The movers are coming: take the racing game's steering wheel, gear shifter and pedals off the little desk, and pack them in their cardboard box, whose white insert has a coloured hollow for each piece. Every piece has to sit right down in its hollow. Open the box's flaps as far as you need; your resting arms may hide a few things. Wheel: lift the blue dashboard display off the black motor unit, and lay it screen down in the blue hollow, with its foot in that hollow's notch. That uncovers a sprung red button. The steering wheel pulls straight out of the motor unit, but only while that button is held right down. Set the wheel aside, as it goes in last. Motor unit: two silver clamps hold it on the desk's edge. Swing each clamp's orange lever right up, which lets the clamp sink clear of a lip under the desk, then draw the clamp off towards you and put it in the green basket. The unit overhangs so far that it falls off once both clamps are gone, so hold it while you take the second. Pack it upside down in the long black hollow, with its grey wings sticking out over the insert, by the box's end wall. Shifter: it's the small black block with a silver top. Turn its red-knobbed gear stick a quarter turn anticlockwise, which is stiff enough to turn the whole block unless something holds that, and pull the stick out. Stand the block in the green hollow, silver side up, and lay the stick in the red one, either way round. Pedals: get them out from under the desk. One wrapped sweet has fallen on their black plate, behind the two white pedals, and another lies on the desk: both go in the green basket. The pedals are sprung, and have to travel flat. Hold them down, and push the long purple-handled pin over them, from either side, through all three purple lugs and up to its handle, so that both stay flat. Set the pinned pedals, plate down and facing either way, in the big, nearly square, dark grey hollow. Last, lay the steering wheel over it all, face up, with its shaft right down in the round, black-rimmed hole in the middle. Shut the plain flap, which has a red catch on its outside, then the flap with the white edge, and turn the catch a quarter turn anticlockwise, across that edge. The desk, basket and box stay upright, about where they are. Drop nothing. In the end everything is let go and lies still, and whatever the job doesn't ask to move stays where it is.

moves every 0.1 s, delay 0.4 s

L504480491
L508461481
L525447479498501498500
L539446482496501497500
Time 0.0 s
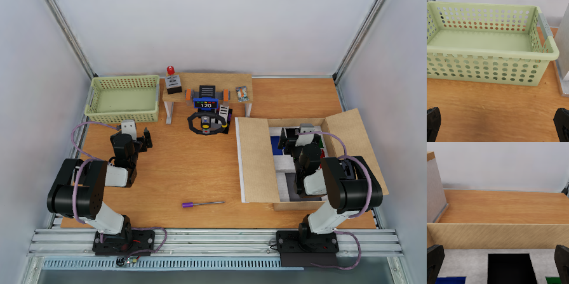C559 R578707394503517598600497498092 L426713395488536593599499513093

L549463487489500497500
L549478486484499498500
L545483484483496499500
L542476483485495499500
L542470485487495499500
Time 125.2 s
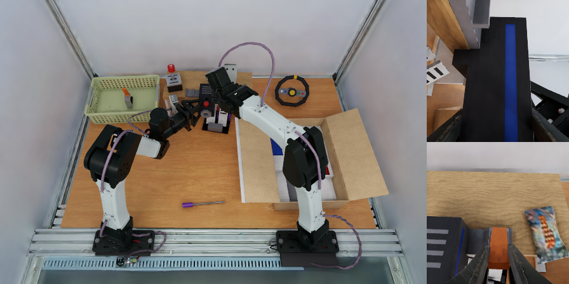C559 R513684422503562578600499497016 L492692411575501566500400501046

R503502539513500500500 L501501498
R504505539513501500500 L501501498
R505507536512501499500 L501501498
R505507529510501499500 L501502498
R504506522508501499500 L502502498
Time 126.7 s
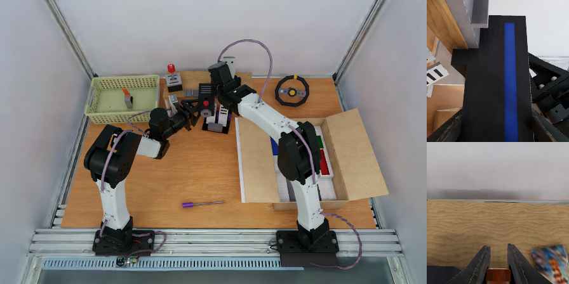C559 R513684434501552585600500498016 L492692411574500567500400501046

R504503495 L501501498
R505503496 L501502498
R506503496 L501502498
R506503496 L502502498
R506503496 L502502498
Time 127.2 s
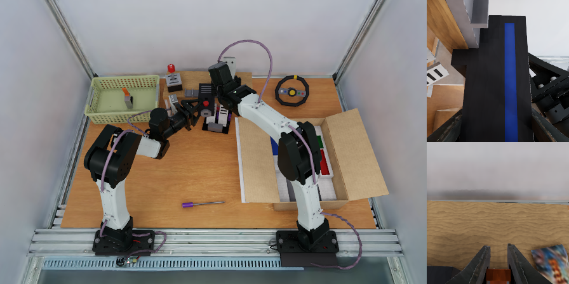C559 R513684434501552586600500498016 L492692411574500567500400501046

R505503496 L502502498
R505503496 L501501498
R504503496 L501502498
R504502497 L501502498
R504502497 L501501498
R504502498 L501502498
R504502498 L501501498
R504502498 L501501498
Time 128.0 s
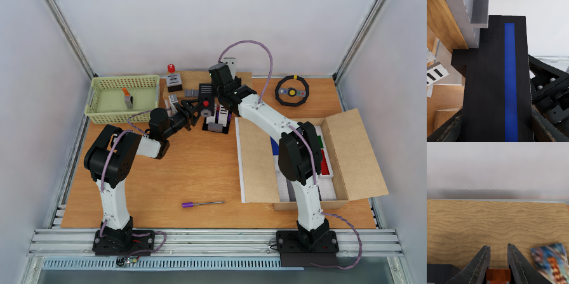C559 R513684433501552585600500498016 L492692411574500567500400501046

R504501499 L502502498
R504501499 L501501498
R504502499 L501501498
R503501499 L501501499
R503501498 L501501498
R503502498 L501502498
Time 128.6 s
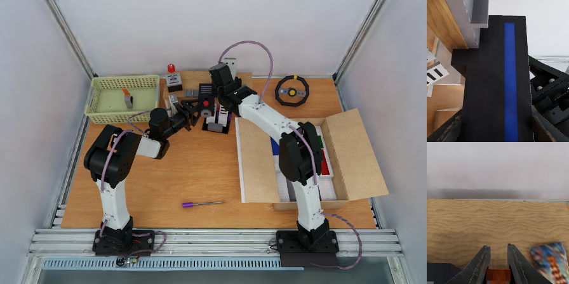C559 R513684433501552585600500498016 L492692411574500567500400501046

R504502499 L501501498
R504501499500501498490 L501501498
R504501499 L502502498
R503501498 L502502498
R503502499 L501501498
R504502499 L501501499
R504501499 L501501499
R504501499 L501501498
R503501499 L501502498
R503502498 L501501498
R503501499 L501502498
R504501499 L501502498
R504501499 L501501498
R504502499 L502501498
R503502499 L502501498
R504501499 L501501498
R504501499 L501502499
R504501499 L501502499
R504501499 L501501498
R502501493 L501501498
R500500487 L501501498
R500500479 L501502498
R500501473 L501501500
R499501468
